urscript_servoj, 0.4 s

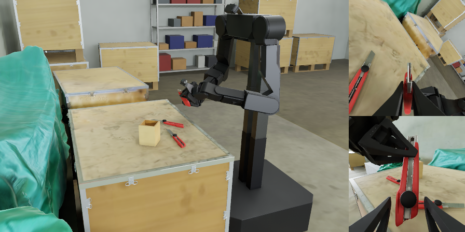R joints 10 26 34 -93 -13 11 -24, 421 -63 106, 71 70 8, 71 -71 -1, 48. L joints 0 -7 -21 104 51 -10 -48, 469 -23 167, 45 -83 -33, -54 -54 64, 12. Torso joints 51. Base. Camera 1046 1471 628, -32 -88 -34, -94 34 0
servoj([0.1666, 0.4462, 0.5865, -1.6251, -0.2221, 0.1904, -0.4205]) # right
rq_move(133) # right
servoj([-0.0082, -0.1225, -0.3692, 1.8101, 0.8836, -0.1659, -0.8388]) # left
rq_move(223) # left
set_torso([0.051])
set_base([0.000, 0.000, 0.0000])

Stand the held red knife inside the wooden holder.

servoj([0.1666, 0.4464, 0.5862, -1.6251, -0.2221, 0.1904, -0.4333]) # right
rq_move(129) # right
servoj([-0.0022, -0.1225, -0.3648, 1.8112, 0.8855, -0.1536, -0.8574]) # left
rq_move(255) # left
